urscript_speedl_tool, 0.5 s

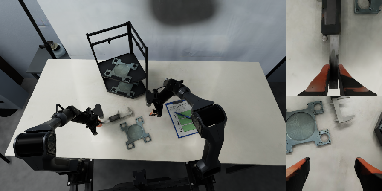R 25 833 420, -49 87 -7, -12 1 99, 80. L -269 890 352, 33 93 13, 39 -1 -92, 14. Camera 920, -2 86 52, 100 2 0

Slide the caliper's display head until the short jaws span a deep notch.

speedl(in_tool([0.116, 0.034, 0.134, 0.19, 0.24, -0.29]), a=5) # right
rq_move(49) # right
speedl(in_tool([-0.008, -0.004, 0.016, -0.01, 0.01, 0.00]), a=5) # left
rq_move(255) # left
